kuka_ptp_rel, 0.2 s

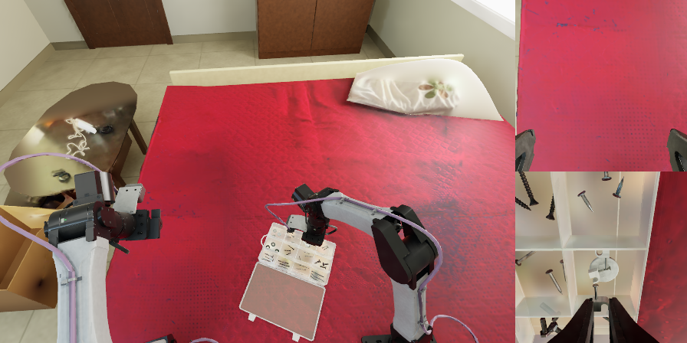R joints 29 117 82 -55 0 -36, 327 -129 50, 0 -1 -100, 91 -42 0, 10. L joints 13 75 91 -80 7 11, 273 353 317, 46 -1 -89, 0 -100 1, 90. Camera -67 56 907, 64 -1 -76, -6 -100 -3

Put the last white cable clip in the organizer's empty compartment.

R: PTP_REL {A1 0.06, A2 0.95, A3 0.51, A4 0.57, A5 0.00, A6 0.05}
R: GRIP(3.0)
